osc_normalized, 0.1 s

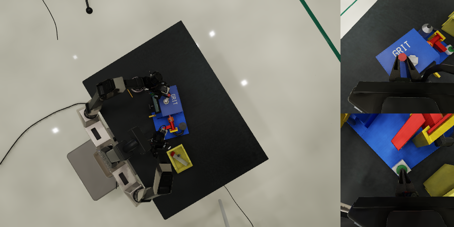R 278 -71 45, 28 18 -94, 54 -84 0, 0. L 470 139 157, 42 -64 -64, -83 -55 0, 18. Camera 382 -31 1459, 3 5 -100, 85 -52 0

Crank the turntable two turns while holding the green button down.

[0.000, 0.000, 0.000, 0.000, 0.000, 0.000, 1.00, 0.004, -0.044, 0.000, 0.000, 0.000, 0.000, 1.00]
